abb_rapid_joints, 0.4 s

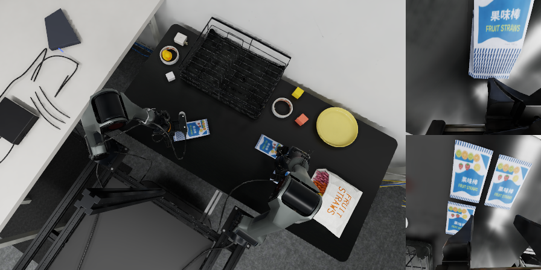R joints -4 112 -47 -2 32 75, 279 -328 54, -1 0 -100, -98 -19 1, 84. L joints -39 112 -32 -1 9 11, 191 139 18, 5 -6 -100, -79 -61 0, 0. Camera 54 -104 1081, 18 11 -98, 48 -88 0
T_ROB_R: MoveAbsJ [-4.3,111.8,-47.2,-2.1,31.5,75.4], vmax, fine, tool0;
T_ROB_R: g_MoveTo 83.9;
T_ROB_L: MoveAbsJ [-39.2,111.6,-32.0,-1.0,8.9,10.6], vmax, fine, tool0;
T_ROB_L: g_MoveTo 0.0;

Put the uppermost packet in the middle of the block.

T_ROB_R: MoveAbsJ [9.2,111.8,-48.6,-1.0,33.2,82.7], vmax, fine, tool0;
T_ROB_L: MoveAbsJ [-39.2,112.3,-32.4,-0.8,8.6,10.5], vmax, fine, tool0;
